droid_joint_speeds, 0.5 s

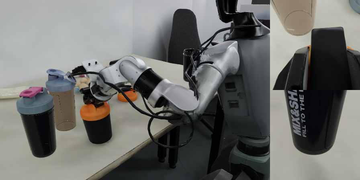R joints 9 -32 -23 16 39 -16 40, 257 -343 58, 99 9 -6, 9 -100 0, 82. L joints -1 67 43 -7 -44 61 -34, 288 339 134, 79 -14 -59, -17 -99 1, 29. Camera -230 706 411, 63 -68 -37, -73 -68 0

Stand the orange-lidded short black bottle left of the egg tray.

[0.00, 0.00, 0.00, 0.01, 0.00, -0.01, 0.01, 0.00, -0.01, 0.00, 0.00, 0.00, 0.00, 0.01, 0.01, 1.00]
